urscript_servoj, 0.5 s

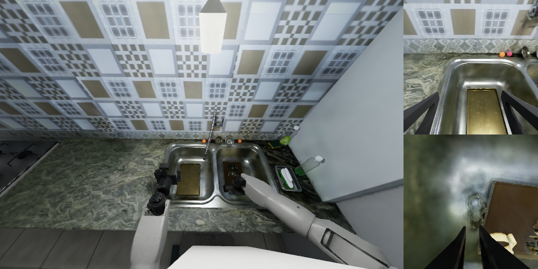R joints -14 -37 54 84 38 -31 62, 419 -195 -110, 0 0 -100, 100 9 0, 19. L joints -30 3 2 -125 3 26 0, 454 237 193, 94 -1 -35, -1 -100 0, 89. Torso joints -100. Base. Camera 156 59 805, 67 0 -74, 1 -100 0
servoj([-0.2501, -0.6489, 0.9396, 1.4600, 0.6705, -0.5330, 1.0759]) # right
rq_move(202) # right
servoj([-0.5201, 0.0531, 0.0308, -2.1792, 0.0580, 0.4497, 0.0051]) # left
rq_move(2) # left
set_torso([-0.100])
set_base([0.000, 0.000, 0.0000])

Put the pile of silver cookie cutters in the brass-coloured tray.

servoj([-0.2440, -0.6319, 0.9433, 1.4275, 0.6712, -0.5291, 1.0550]) # right
rq_move(196) # right
